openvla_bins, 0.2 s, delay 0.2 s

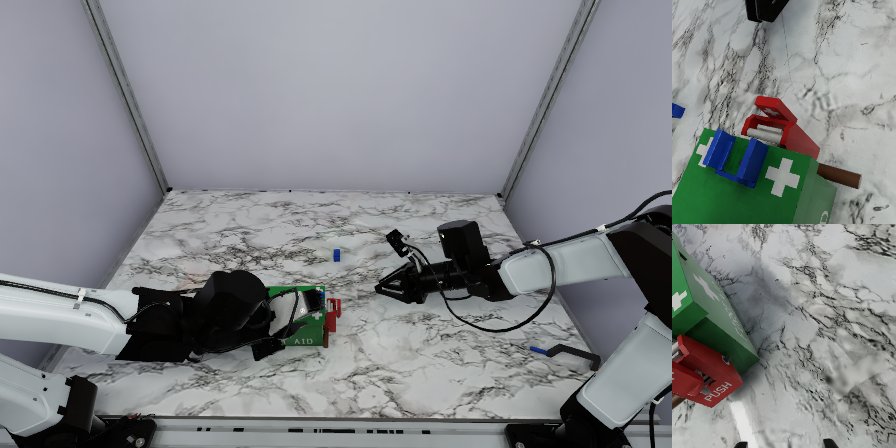R 100 132 698, -87 23 44, 41 -17 90, 30. L -69 172 598, 62 11 78, 33 86 -39, 23. Camera 643, 1 -76 -65

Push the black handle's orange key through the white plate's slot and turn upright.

141 127 134 109 148 137 82 128 128 128 128 128 128 62
